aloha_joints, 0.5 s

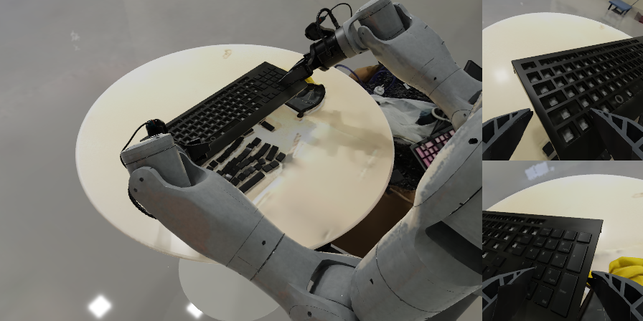R joints -86 -75 106 -102 -4 59 48, 494 -250 102, 66 39 -64, 29 -92 -26, 64. L joints 76 -83 -96 -95 27 54 -67, 513 130 108, 52 -57 -64, -57 -79 24, 64. Camera 40 507 712, 43 -54 -72, -78 -63 0
[1.324, -1.449, -1.672, -1.664, 0.463, 0.949, -1.175, 0.81, -1.495, -1.311, 1.852, -1.779, -0.064, 1.031, 0.831, 0.82]

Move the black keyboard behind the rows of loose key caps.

[1.004, -1.511, -1.709, -1.209, 0.511, 0.807, -1.117, 0.78, -1.103, -1.309, 1.707, -1.287, -0.093, 0.888, 0.812, 0.78]
